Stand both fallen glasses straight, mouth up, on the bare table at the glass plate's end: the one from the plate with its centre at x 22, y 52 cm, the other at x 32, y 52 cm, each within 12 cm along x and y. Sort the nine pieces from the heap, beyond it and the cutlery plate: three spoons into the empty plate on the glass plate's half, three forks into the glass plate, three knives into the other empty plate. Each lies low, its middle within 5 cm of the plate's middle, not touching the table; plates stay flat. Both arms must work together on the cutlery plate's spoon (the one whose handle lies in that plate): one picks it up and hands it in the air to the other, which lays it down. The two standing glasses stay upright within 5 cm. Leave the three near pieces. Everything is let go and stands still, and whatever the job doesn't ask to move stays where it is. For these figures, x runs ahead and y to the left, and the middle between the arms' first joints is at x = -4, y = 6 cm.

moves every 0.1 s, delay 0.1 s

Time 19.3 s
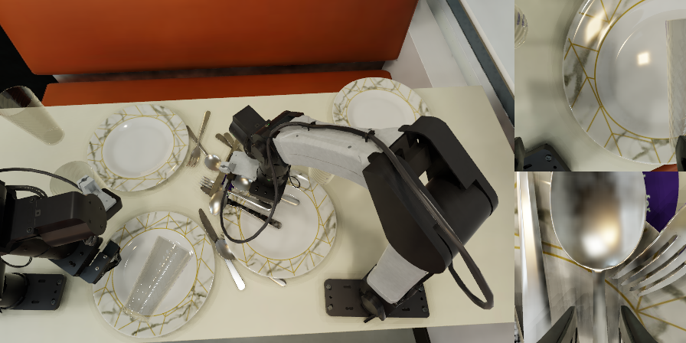C563 R502666320492600502531501595028 L424641284503599510587502452098

L531494490494499501500
L533494490493500501500
L537496490493500501500
L530497490493501502500
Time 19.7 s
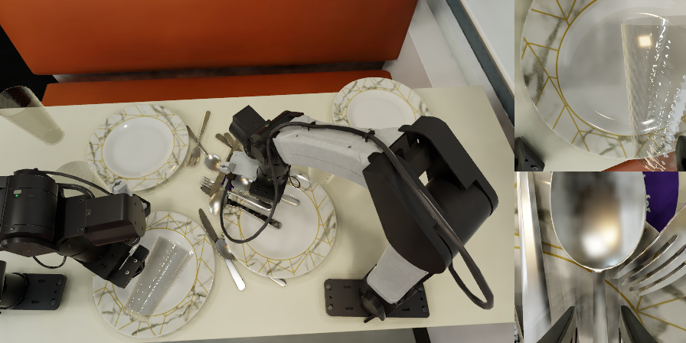C563 R502666320492600502531501595028 L434643281498600500588502453098

L521494493496501500500
L519493494497501499500
L517493495498501499500
L518494496498501500500
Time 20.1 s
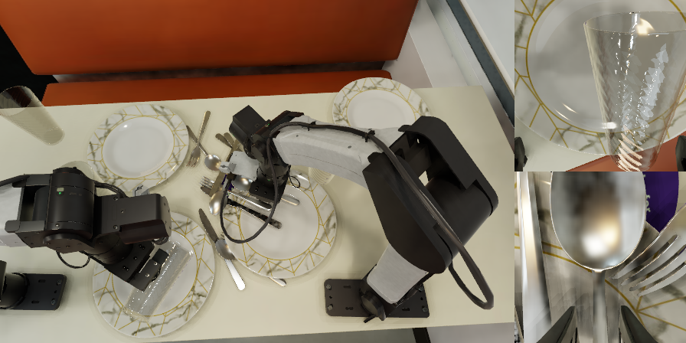C563 R502666320492600502531501595028 L441644278495600492588501453098

L515495496
L514495497499502499500
L513494497500502499500
L514494498500502499500
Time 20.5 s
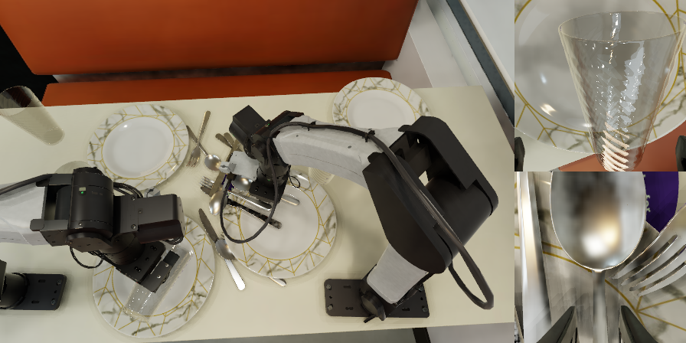C563 R502666320492600502531501595028 L444645277493599488589501454098

L514494498500502500500
L511494498
L508494499
L505493499
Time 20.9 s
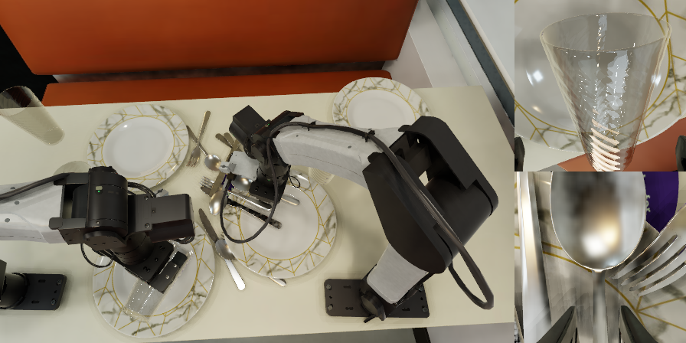C563 R502666320492600502531501595028 L446645277491599486589501453098

L505492500502501498500
L505492500502501498500
L505492500502502498500
L504494501502501498500
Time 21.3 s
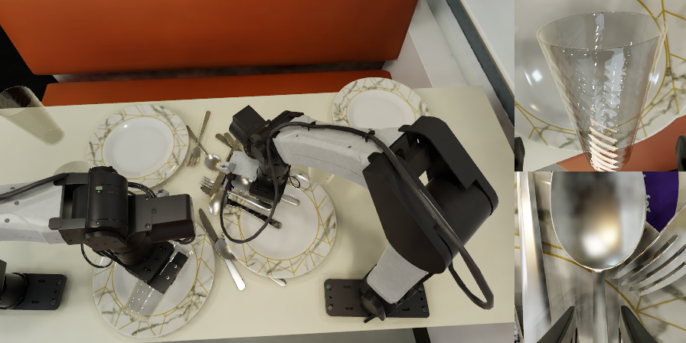C563 R502666320492600502531501595028 L447645276492599486588501453098

L502497501
L500498501
L500498501
L500498502
L500498502
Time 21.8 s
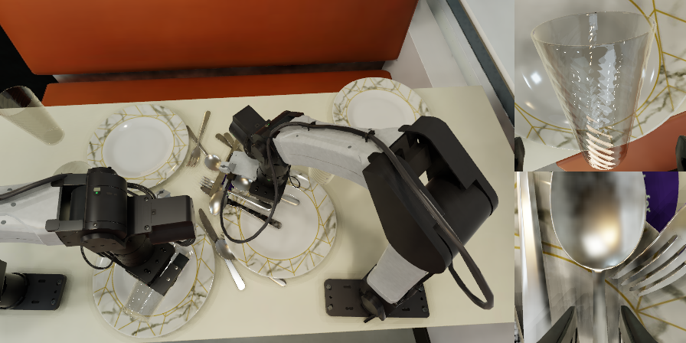C563 R502666320492600502531501595028 L447644276493599487588500453098

L500498501
hold
hold
hold
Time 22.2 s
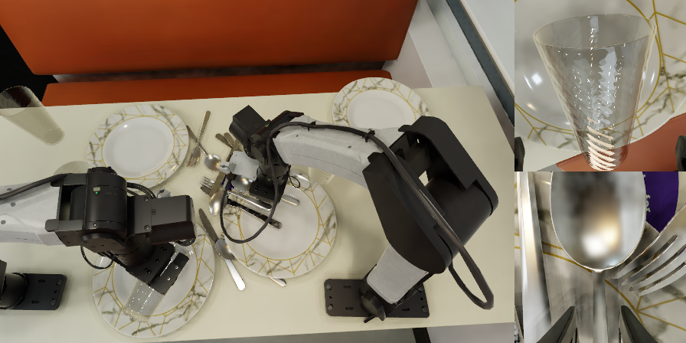C563 R502666320492600502531501595028 L447644276493599487588501453098

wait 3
R500500500500500500472 L499510499498498501500
R500500500500500500472 L498521497496495502500
R500500500500500500490 L496532496494495503500
R500500500500500500490 L492540495493495506500
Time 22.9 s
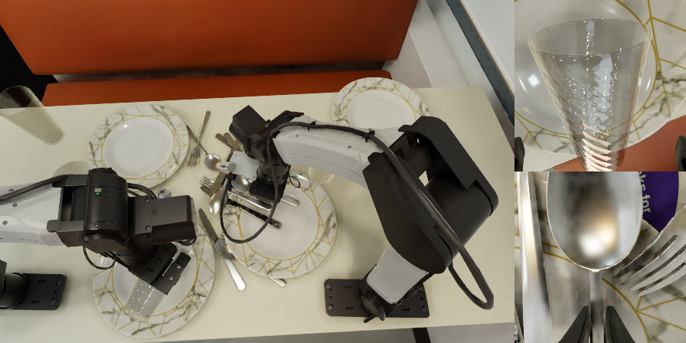C563 R502666320492600502531501595011 L448646276495599487589499454098

R500486501500500500490 L492542495492497507500
R500471501 L492544496491497508500
R498458503 L491535497492498508500
R491450510504500504490 L490524497494499506500
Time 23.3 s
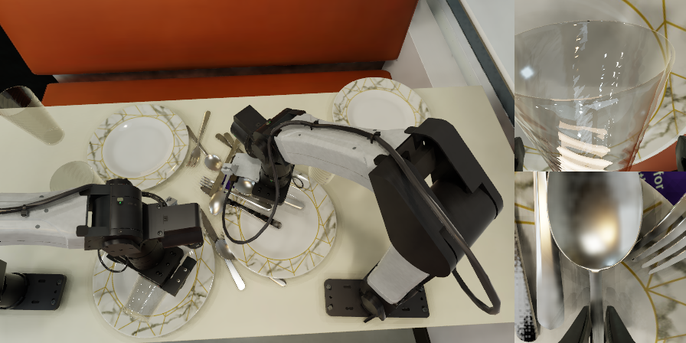C563 R504660318495600498531503595011 L448656275492598482590499457098

R491463511504500504490 L492516497496499504500
R493480508503500503490 L492514498496500504500
R496492506 L492513498496500504500
R497494504 L492513499496500504500
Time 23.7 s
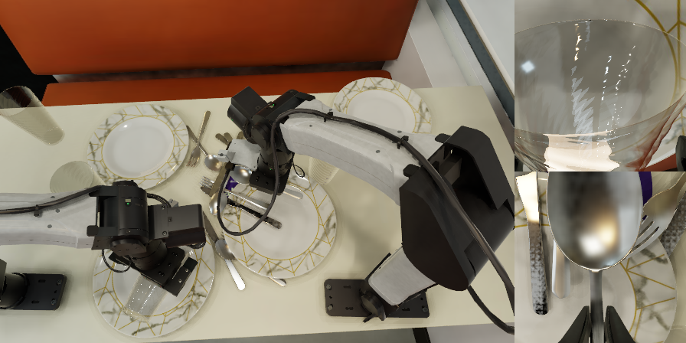C563 R502653320492600501531501595011 L448657275492598481590499457098

R497494504 L494512499497500504460
R497494504 L496509499498500503460
R497495505 L498504499499501501480
R498497503 L498503499499501501483
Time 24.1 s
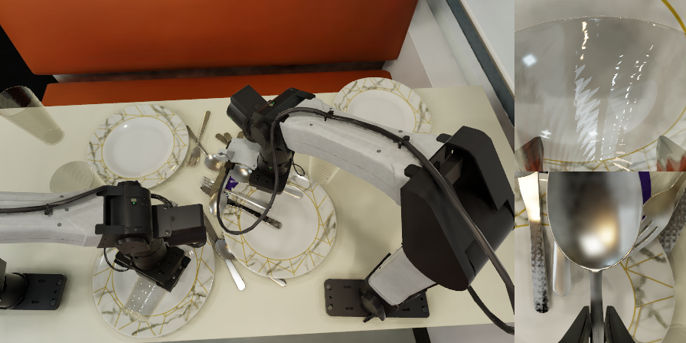C563 R502652320492600502531501595011 L447659275489597479591501458073

L498503499499501501483
L498503499499501501483
L498503499
L498503499
L498493499
L498483499
L500472499
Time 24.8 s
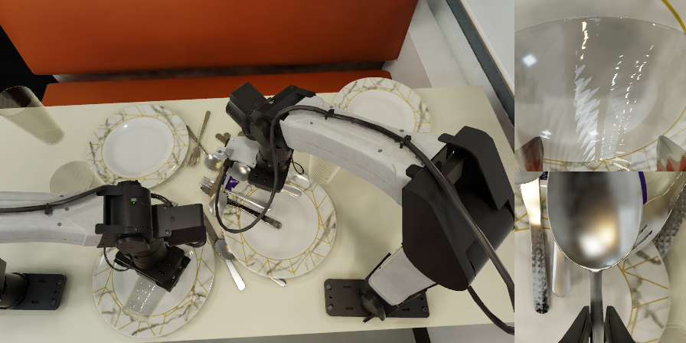C563 R501651321491600502531501595011 L446659275488597478590502457073

L507465501501500497490
L512464503502499494490
L511466502502499494490
L509471502502499494490
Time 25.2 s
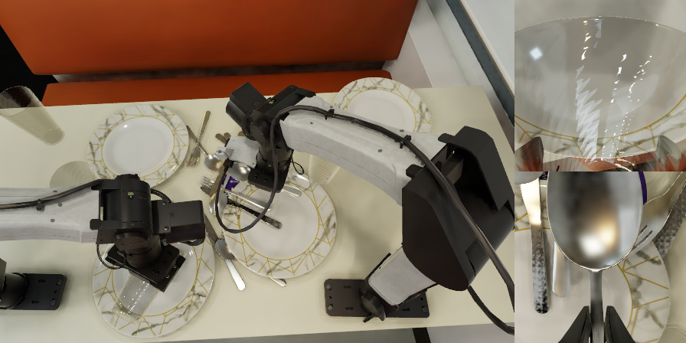C563 R501651321491600502531501595011 L444653274483596477590505457073

L509472502502499493490
L508472502502500493490
L508471502502500493490
L509470502502499493490
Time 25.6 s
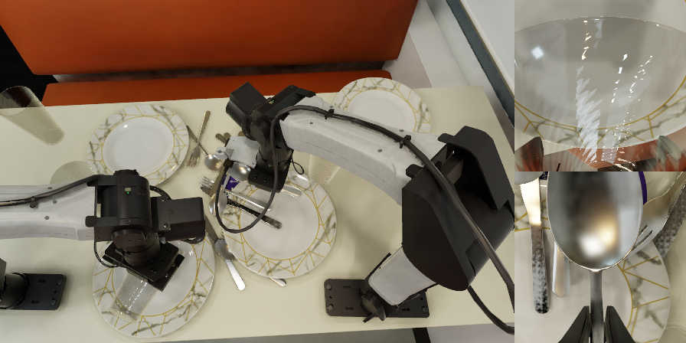C563 R501651320491600502531501595011 L444650274483596477590506457073

L508470502502499493490
L508471502502499493490
L507473502502499493490
L507476502502499493490
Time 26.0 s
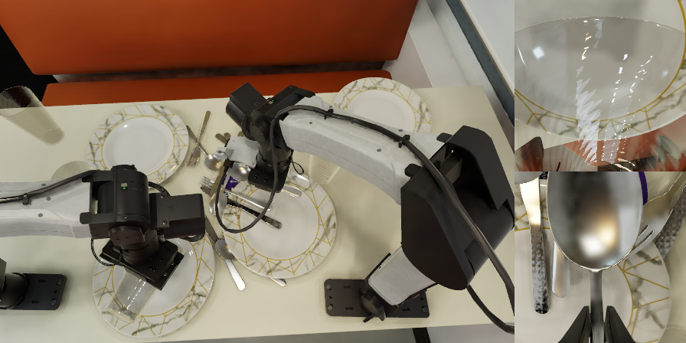C563 R501651320492600502531501595011 L445647274483596477590506457073

L507478502502499493490
L507478502502499493490
L506479502502499493490
L506479502502499493490
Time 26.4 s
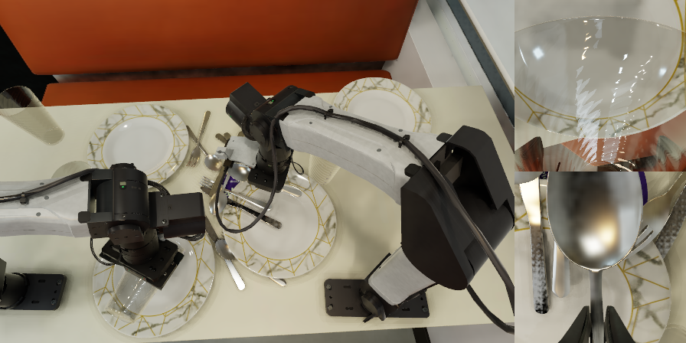C563 R501651320492600502531501595011 L445646275484596477590505457073

L505483501502500494490
L503489501501500496490
L501497500
hold
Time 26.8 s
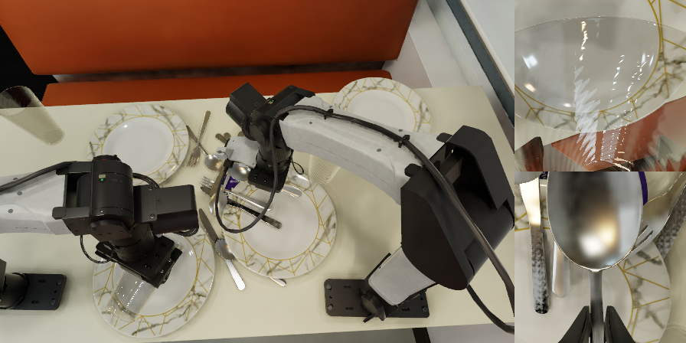C563 R501651320492600502531501595011 L447641275489597478590500457073

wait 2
R495499501500507499490 L487495504505500498490
R490497502499513499490 L475489509509500496490
R487497503500517499490 L463485513513500495490
R487496501500518498490 L460485516516500495490
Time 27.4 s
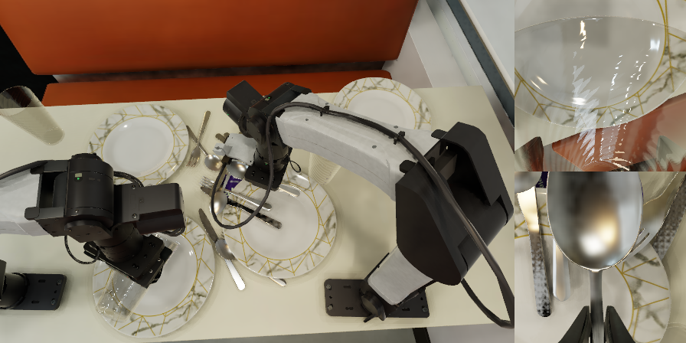C563 R500651321492600501537502593011 L442637275493598482590498457073

R488497500500519498490 L459490518517500496490
R489497502501519498490 L460492520517500497490
R489497503501519497490 L460493521517500497490
R490496503501519497490 L460492522517501497490
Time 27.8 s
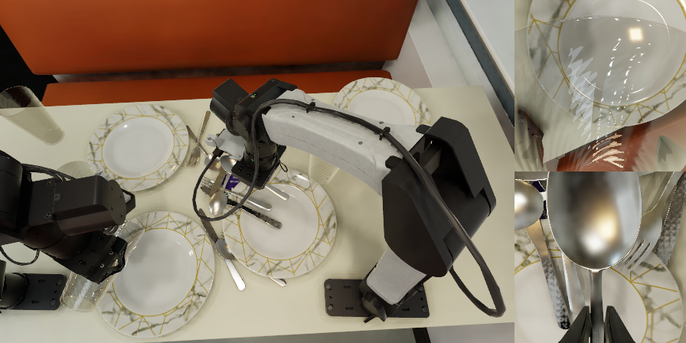C563 R495649321493600500552503586011 L430630279503600497590496457073

R489497503502519497490 L459493522517501498490
R490497503502519497490 L459493523517502498490
R490497503502519497490 L458493523517502499490
R494498503502515498490 L471499517513502502490
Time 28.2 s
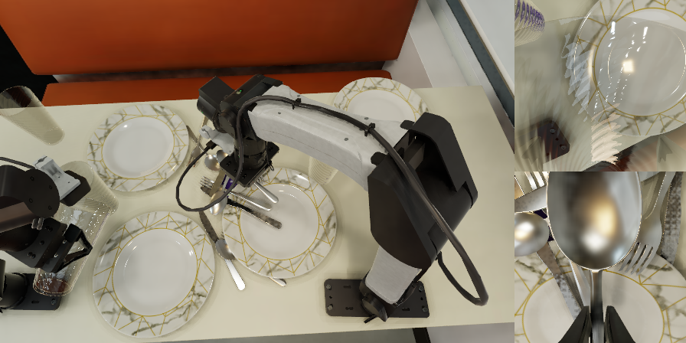C563 R491648322494600500566504575011 L418624285513598513590493457073

R493498503502515498490 L472501519513503503490
R492497503501515497490 L469502522513502503490
R490497503501517497490 L462499526515502501490
R489498503502518497490 L461500527517503500490
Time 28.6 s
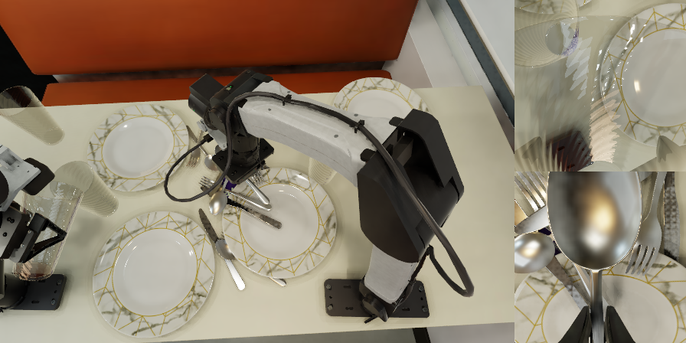C563 R488647322495600500576504565011 L408620290518595525590494458073

R489497503502518497490 L462505528517505501490
R489497503502518497490 L464508529516506502490
R490497503502519497490 L465512528515508503490
R490497504502519497490 L467515524513511503490
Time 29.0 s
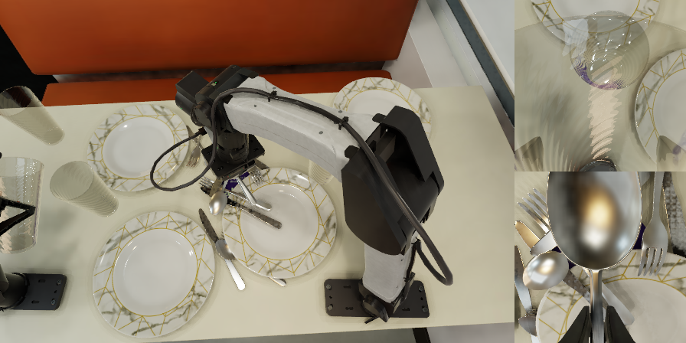C563 R484646323496600500586503552011 L393618300524586545593493464073

R490498503502519497490 L471517521512515503490
R493499503502514498490 L489515511506518503490
R494499502502514497490 L494515511507522501490
R492498503502515497490 L490514517510519497490
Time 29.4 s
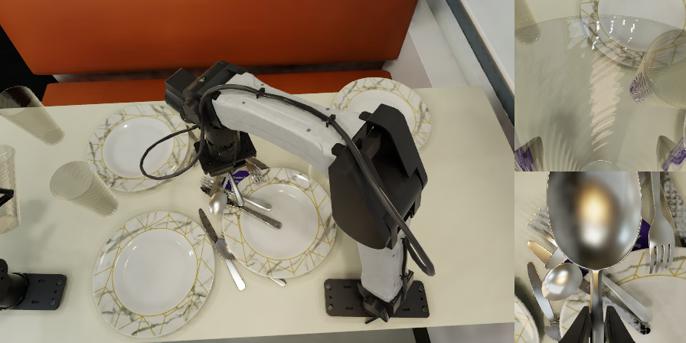C563 R481645324497600499593503537011 L381621307520581556594499467073

R489498503502517498490 L481515523513516496490
R493499502502512498490 L496510517510519497490
R494499502502513497490 L496511519511520495490
R492498502501514497490 L488513522513516494490
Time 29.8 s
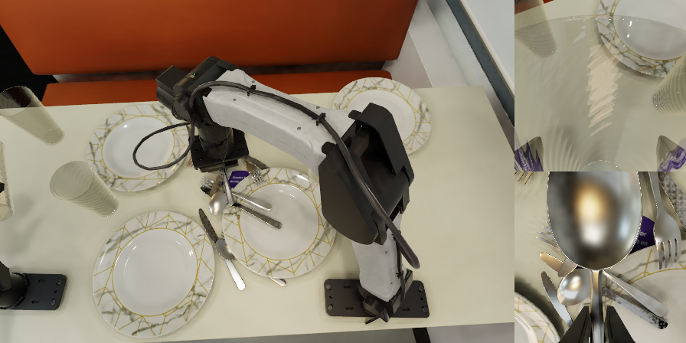C563 R478644325498600499597503524011 L373624312524575562593501463073

R489498502502516498490 L478517525514513492490
R492500501502512498490 L490512518511513493490
R493500501502512498490 L490510518513512493490
R493499501501513498490 L484510521515510493490
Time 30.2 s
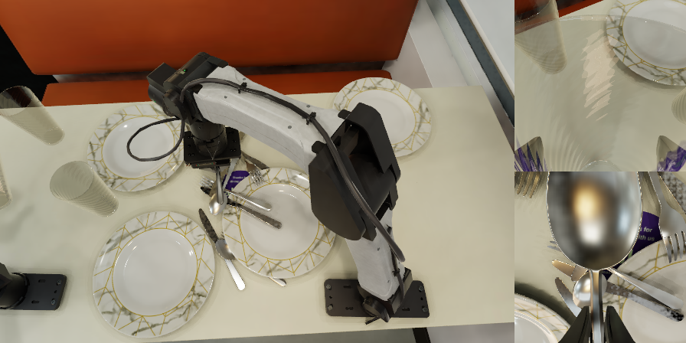C563 R475643325498600499599502512011 L365627319532567567590500457073

R491499502501514498490 L476515524515508491490
R493500501501511498490 L488513516511507492490
R496501500501507498490 L489511515512507492490
R498502498501504498490 L484511518514506492490
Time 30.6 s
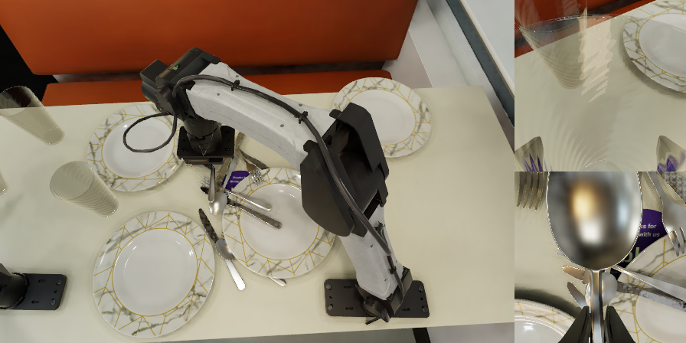C563 R473642326499600498600501501011 L356631325538558572589500454073

R499502498 L476514522515505490490
R499502498 L474515523515505489490
R499502499 L474510523517505490490
R500502499 L473505524518504492490
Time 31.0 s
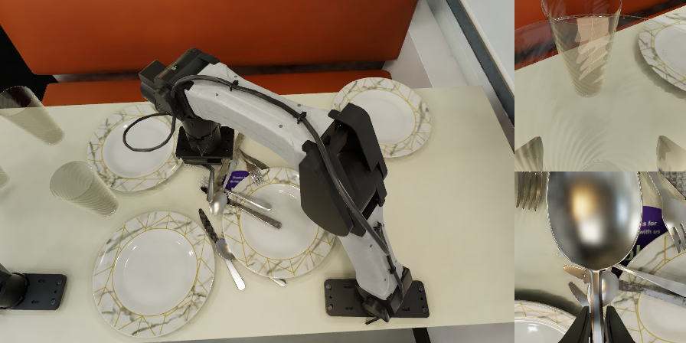C563 R472642326499600498600501498011 L347637332544548576587496452073

L481500518516503494490
R501501502 L488504514513503495490
R502501502 L490507511512503496490
L491511510510502496490
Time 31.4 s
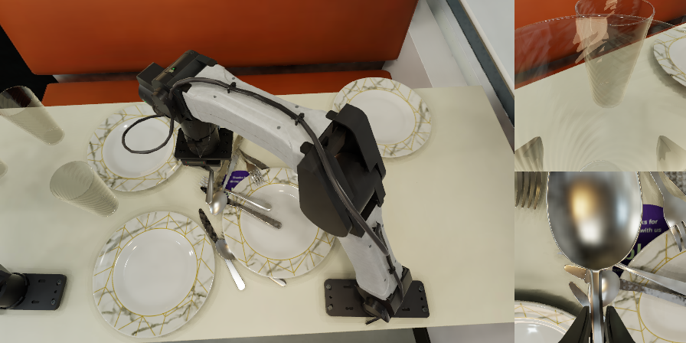C563 R472643325500600499600500498011 L340640337548537580586497449073

L492510508509501496490
L496505506507501496490
L499505503505501496490
L500506503505501497490
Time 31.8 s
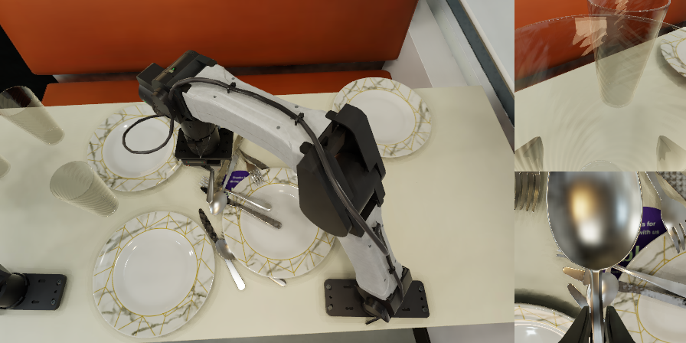C563 R472643326500600499600500498011 L338644339549533581586498449073

L500508502505501497490
L501509501504501496490
L502510500503501496490
L502510501504501497490
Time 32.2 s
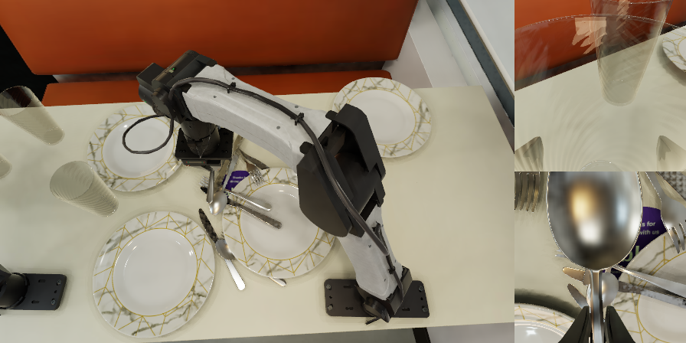C563 R472643326500600499600500498011 L337646339549532581586499448073

L502508501504500497490
L504506500503500496490
L507505498502500494490
L508505497501501493490
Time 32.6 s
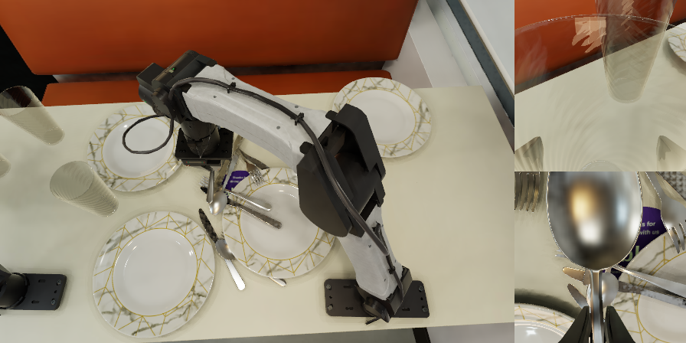C563 R472643326500600499600500498011 L336647340548532582586503448073

L508505497501501493490
L507505498502500494490
L505504498502500496490
L504502498501500496490
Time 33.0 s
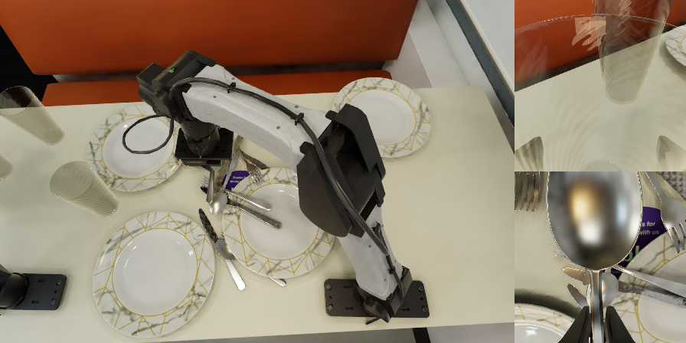C563 R472643326500600499600500498011 L337648340549530582586501448073

L502501499
hold
hold
hold
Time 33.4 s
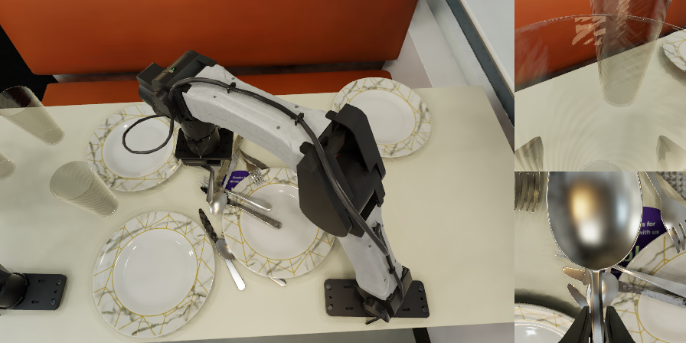C563 R472643326500600499600500498011 L337648340550528582586499448073

hold
L500501500499500500526
L500501500499500500526
L500501500499500500517
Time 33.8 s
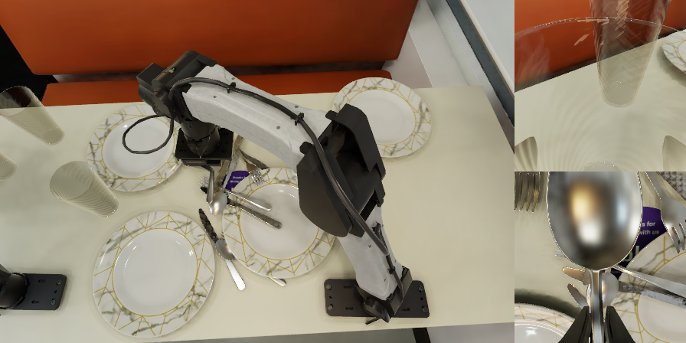C563 R472643326500600499600500498011 L337648340550527582586499448089

hold
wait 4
L494498491495500504500
L489496483490500507500
L477490477488501516500
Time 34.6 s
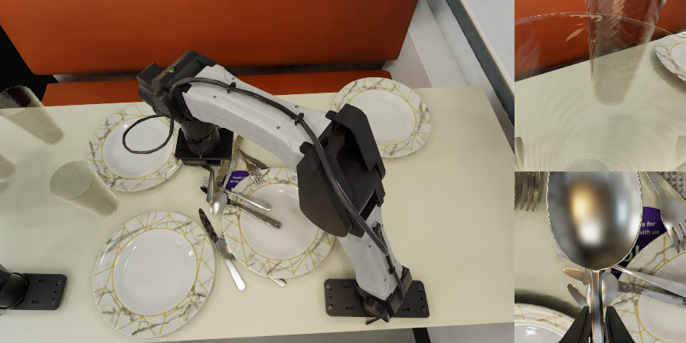C563 R472643326500600499600500498011 L339648336552531580586487450098

L470486473486503523500
L481484468490503523500
L492484464494502522500
L501485463497501517500
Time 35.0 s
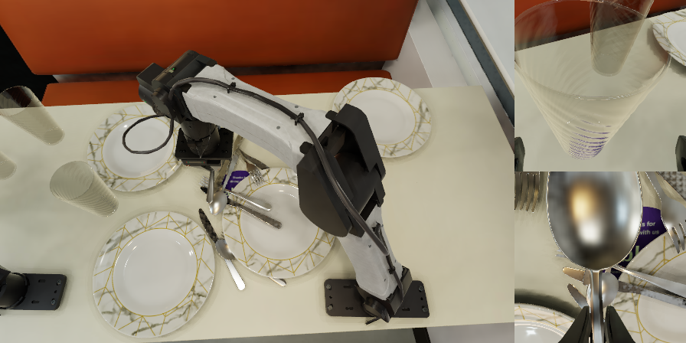C563 R472643326500600499600500498011 L334644327548546575587488452098

L512485468499500513500
L524487473500499510500
L531485476501499508500
L521488484501499507500
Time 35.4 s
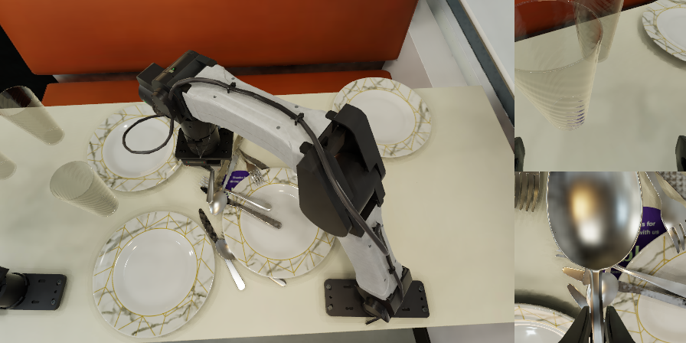C563 R472643326500600499600499498011 L339638317542551575589493455098

L522489490501499507500
L529488492501498505500
L537484491501497503500
L525489494501497502500
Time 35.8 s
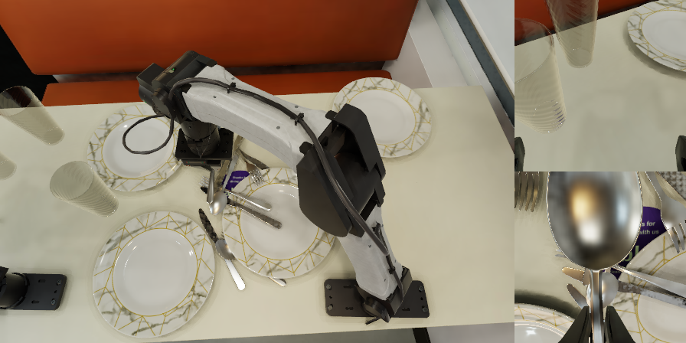C563 R473643326501600499600499498011 L349634312538552577590498456098

L525490496501496501486
L530489498501495499486
L538485498501494500494
L528488500501495498500
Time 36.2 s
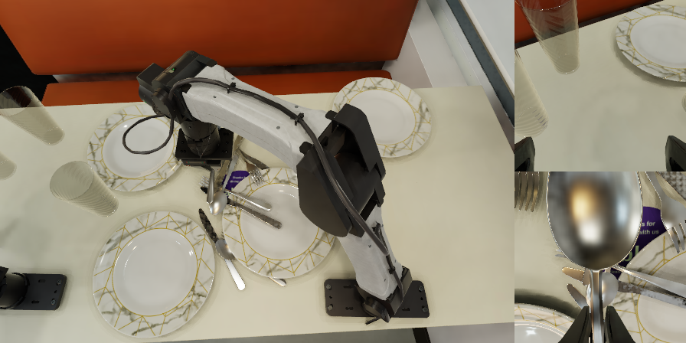C563 R473643326501600499600499498011 L358630310534553578592501460084

L530489500501495496489
L534490499501494494489
L542488498501494495495
L531490499501494494500
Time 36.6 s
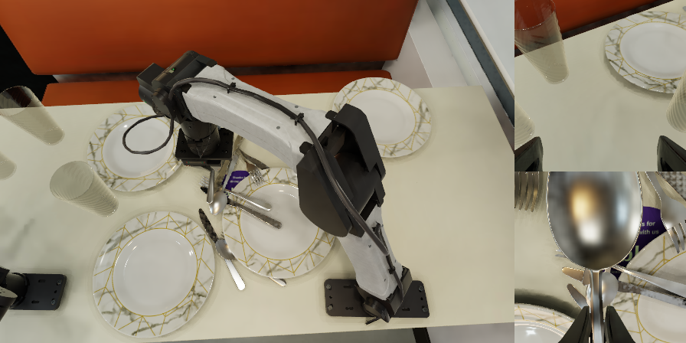C563 R473643326501600499600499498011 L369626310529552580592507462074

L530493498498491488489
L526503494492491489489
L525499493494486484495
L510509494487479485500
